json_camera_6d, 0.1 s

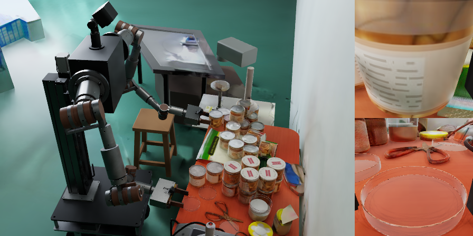R 28 386 1744, 95 22 -21, -29 54 -79, 71. L 193 4 2231, 97 23 -3, -16 56 -81, 70. Camera 1330, 0 -83 -56
{"right": {"position": [0.028, 0.386, 1.744], "rotation": [0.058, -0.811, -0.583, -0.293, 0.544, -0.786], "gripper": 0.071}, "left": {"position": [0.193, 0.004, 2.231], "rotation": [0.172, -0.797, -0.579, -0.158, 0.558, -0.814], "gripper": 0.070}}

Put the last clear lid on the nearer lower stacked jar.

{"right": {"position": [0.030, 0.386, 1.744], "rotation": [0.057, -0.810, -0.584, -0.293, 0.546, -0.785], "gripper": 0.072}, "left": {"position": [0.192, 0.004, 2.231], "rotation": [0.172, -0.797, -0.580, -0.158, 0.559, -0.814], "gripper": 0.058}}
